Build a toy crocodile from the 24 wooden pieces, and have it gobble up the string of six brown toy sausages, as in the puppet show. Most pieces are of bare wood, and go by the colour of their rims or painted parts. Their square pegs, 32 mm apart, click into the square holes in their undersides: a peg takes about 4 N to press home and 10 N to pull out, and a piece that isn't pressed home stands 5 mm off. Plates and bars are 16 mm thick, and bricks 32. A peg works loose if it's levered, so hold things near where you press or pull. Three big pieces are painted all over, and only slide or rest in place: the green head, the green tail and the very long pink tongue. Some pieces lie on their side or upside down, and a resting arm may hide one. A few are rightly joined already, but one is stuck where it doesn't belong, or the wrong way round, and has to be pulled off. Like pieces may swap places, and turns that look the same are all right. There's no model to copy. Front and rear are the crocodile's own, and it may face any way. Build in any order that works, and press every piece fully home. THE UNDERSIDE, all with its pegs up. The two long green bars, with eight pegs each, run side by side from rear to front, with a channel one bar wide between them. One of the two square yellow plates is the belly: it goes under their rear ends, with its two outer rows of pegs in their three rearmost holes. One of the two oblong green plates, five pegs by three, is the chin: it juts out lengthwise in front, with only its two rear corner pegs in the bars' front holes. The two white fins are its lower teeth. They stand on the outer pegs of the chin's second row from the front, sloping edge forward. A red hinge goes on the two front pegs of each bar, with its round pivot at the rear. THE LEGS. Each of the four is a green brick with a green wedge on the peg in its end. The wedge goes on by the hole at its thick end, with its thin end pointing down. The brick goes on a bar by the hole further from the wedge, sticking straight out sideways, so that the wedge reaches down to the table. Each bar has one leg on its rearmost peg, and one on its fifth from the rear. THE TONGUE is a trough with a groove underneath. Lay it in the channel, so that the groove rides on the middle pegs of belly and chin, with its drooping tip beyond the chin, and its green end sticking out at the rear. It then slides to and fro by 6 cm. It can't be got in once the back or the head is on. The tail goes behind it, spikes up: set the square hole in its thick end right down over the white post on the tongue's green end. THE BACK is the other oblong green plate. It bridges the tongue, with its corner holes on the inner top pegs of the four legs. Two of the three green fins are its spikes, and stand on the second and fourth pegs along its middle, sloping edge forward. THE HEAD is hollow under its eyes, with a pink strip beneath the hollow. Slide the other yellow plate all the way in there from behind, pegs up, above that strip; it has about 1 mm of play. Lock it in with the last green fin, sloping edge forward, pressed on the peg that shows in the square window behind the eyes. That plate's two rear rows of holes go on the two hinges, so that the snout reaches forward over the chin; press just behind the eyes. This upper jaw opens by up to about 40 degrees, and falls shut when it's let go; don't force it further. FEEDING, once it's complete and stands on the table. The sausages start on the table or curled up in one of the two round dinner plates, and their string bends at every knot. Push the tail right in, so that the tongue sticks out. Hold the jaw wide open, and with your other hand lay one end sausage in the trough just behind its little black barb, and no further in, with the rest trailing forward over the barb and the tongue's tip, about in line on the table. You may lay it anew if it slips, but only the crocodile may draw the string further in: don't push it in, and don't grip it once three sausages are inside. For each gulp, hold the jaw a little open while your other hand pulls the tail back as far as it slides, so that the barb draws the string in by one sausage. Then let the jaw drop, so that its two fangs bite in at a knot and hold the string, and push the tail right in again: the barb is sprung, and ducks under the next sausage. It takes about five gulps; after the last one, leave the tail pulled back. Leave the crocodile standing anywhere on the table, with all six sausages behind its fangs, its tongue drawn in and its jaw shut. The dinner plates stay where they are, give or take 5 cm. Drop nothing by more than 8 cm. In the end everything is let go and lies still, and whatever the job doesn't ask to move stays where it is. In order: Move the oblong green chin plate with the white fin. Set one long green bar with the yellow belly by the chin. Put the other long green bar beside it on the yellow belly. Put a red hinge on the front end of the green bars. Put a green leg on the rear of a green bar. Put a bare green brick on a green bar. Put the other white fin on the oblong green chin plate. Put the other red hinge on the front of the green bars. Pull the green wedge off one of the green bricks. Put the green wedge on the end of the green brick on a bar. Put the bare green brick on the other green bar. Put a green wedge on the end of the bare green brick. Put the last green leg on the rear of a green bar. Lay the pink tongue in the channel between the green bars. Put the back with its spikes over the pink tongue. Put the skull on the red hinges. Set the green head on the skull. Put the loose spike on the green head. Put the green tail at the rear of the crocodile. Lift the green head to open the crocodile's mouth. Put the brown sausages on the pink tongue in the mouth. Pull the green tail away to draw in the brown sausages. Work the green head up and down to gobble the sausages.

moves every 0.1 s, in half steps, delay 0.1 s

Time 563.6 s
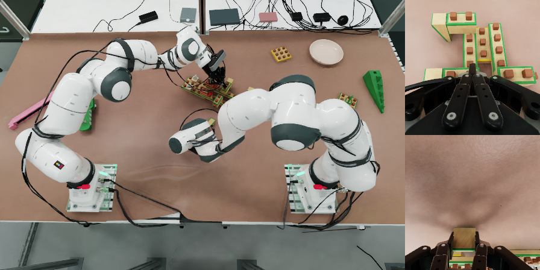C565 R504769391538571559416500555032e562636332 L527751439559571462448499415000e410661381

R500390500 L484566500506500511500
R504358499 L484566500506500511500
R508340497 L484566500506500511500
R513384492 L484566500506500511500
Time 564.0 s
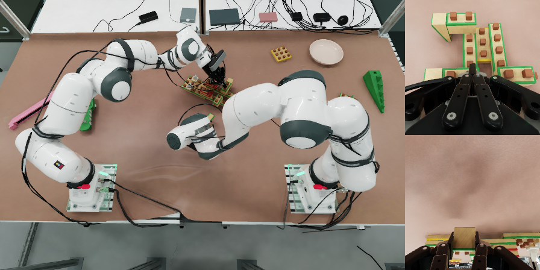C565 R502753392537570561416498554032e567629331 L527751439559571462448499415000e410661381

R514434488495502495490 L484566500506500511500
R516480486495504495490 L484566500506500511500
R516506486495504493490 L484566500506500511500
R512512488495506493490 L484566500506500511500
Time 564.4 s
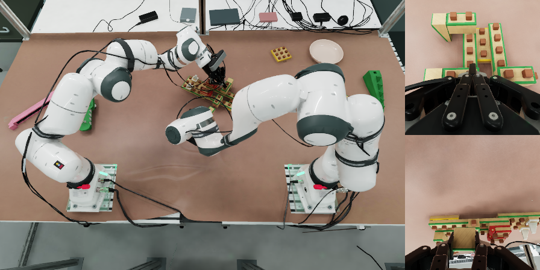C565 R503744392536570562415497553032e573623330 L527751439559571462448499415000e410661381

R507508489495506495490 L484566500506500511500
R501504492495504495490 L484566500506500511500
R495502495 L484566500506500511500
R492500499 L484566500506500511500
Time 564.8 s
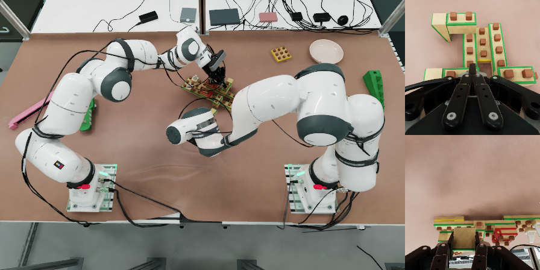C565 R505744391538571559416500554032e573623330 L527751439559571462448499415000e410661381

R490502501 L484566500506500511500
R492502501 L484566500506500511500
R494504501 L484566500506500511500
L484566500506500511500
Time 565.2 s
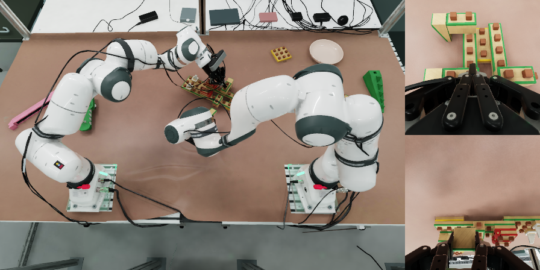C565 R504745391539571559416501555032e572624330 L527751439559571462448499415000e410661381

L484566500506500511500
L484566500506500511500
R502496500 L484566500506500511500
R502496500 L484566500506500511500
R502496500 L484566500506500511500
R502496500 L484566500506500511500
R502496500 L484566500506500511500
R502496502 L484566500506500511500
R502496502 L484566500506500511500
R502496502 L484566500506500511500
R502496502 L484566500506500511500
L484566500506500511500
L484566500506500511500
L484566500506500511500
L484566500506500511500
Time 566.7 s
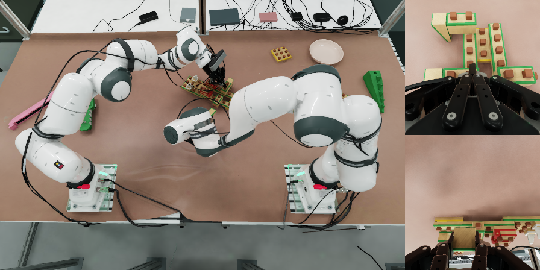C565 R504745391539571559416501555032e571625330 L527751439559571462448499415000e410661381

L484566500506500511500
L484566500506500511500
L484566500506500511500
R504502499e502498500 L484566500506500511500
R504502499502504502490e500500500 L484566500506500511500
R502504500503506506490e500500500 L484566500506500511500
R502504502505512509490e498502500 L484566500506500511500
R502506502508518513490e498502500 L484566500506500511500
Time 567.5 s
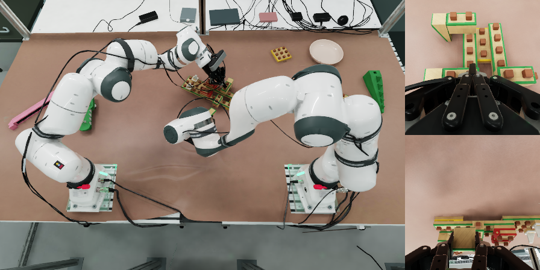C565 R504744391539571559417499556032e571625330 L527751439559571462448499415000e410661381

R501506504510522517490e496504503 L484566500506500511500
R499508504513526520490e494506503 L484566500506500511500
R497508507516530524490e490508503 L484566500506500511500
R495510509518534526490e488510504 L484566500506500511500
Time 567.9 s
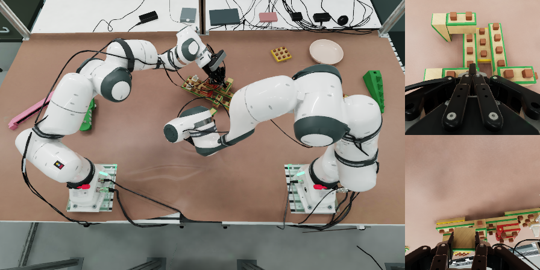C565 R505744392540571558424490564032e571624330 L527751439559571462448499415000e410661381

R493512511518536528490e486514504 L484566500506500511500
R492514511520540529490e483516506 L484564500506500511500
R488516514523544531490e481520507 L484566500506500511500
R486520514523546533490e477524507 L484566500506500511500
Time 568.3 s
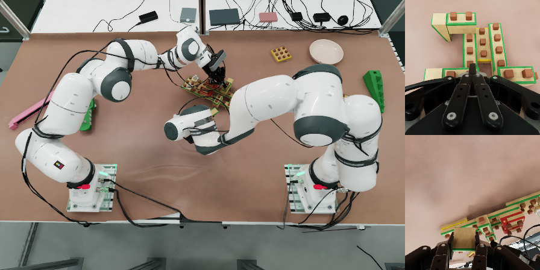C565 R506744393540571557440474575032e571625330 L527751439559571462448499415000e410661381

R484522518525550535490e473526508 L484566500506500511500
R485524520527552537490e471530510 L484566500506500511500
R483526521529554536490e469532510 L484566500506500511500
R483528521530556538490e469534510 L484566500506500511500
